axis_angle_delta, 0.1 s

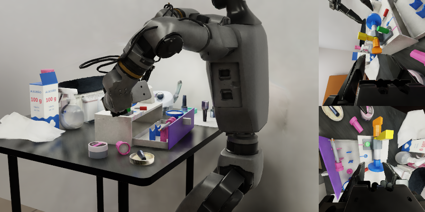R 284 65 168, 26 22 -94, 95 11 28, 42. L 270 195 141, 65 -72 -24, -37 -2 -93, 46. Camera -322 1008 340, 47 -86 -21, -88 -48 1

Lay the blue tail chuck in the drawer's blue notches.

right position: 0.7 -0.5 -0.2; rotation: -0.86 -0.45 0.25 4.1; gripper: 4.3
left position: -0.2 0.2 -0.3; rotation: -0.09 0.69 0.72 1.0; gripper: 4.6
